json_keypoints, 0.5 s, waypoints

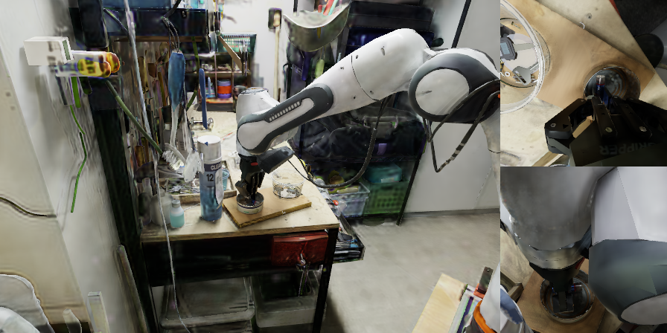R 659 50 38, 0 0 -100, -17 98 0, 14. Camera 85 634 561, 63 -64 -44, -71 -71 1
{"arm": {"points": [658.0, 49.9, 158.5, 661.5, 33.7, 38.4, 655.6, 66.8, 38.5]}}

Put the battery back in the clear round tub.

{"arm": {"points": [658.1, 51.2, 239.3, 659.0, 41.5, 119.2, 655.5, 61.5, 119.3]}}
